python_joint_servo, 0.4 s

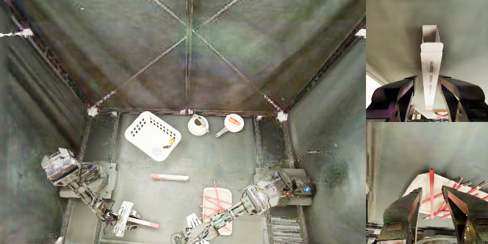R joints 29 34 -12 0 84 2, -214 -96 51, 14 -27 -95, 89 45 1, 28. L joints -54 -1 58 58 22 85, -196 235 22, -8 -45 -89, 98 -19 1, 31. Camera -224 2 1234, 44 1 -90, 3 -100 0
right.servo_j([0.507, 0.598, -0.206, 0.004, 1.464, 0.042])
right.gripper.move(0.028)
left.servo_j([-0.947, -0.011, 1.008, 1.008, 0.380, 1.475])
left.gripper.move(0.031)

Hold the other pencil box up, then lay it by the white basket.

right.servo_j([0.509, 0.613, -0.176, 0.000, 1.430, 0.033])
right.gripper.move(0.027)
left.gripper.move(0.030)
